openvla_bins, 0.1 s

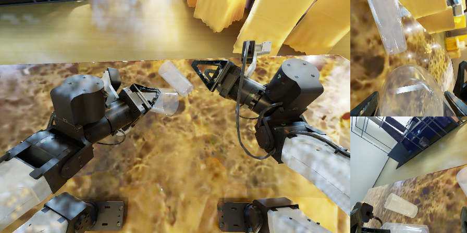R 72 -115 406, -76 -55 34, 44 -5 90, 93. L -67 -46 436, 56 -42 72, 57 -44 -70, 59. Camera 544, 1 -40 -92

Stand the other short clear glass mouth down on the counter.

129 129 132 135 140 123 241 127 131 129 126 115 135 135
